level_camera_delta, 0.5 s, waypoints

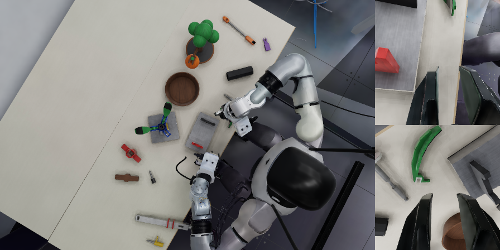R 134 994 77, -13 99 -1, -85 -12 -51, 25. L 101 1028 -73, 39 65 66, 92 -20 -34, 17. Camera 1083, 0 100 4, 100 0 0

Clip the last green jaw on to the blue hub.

R528541502494529476499 L500500500500500500501
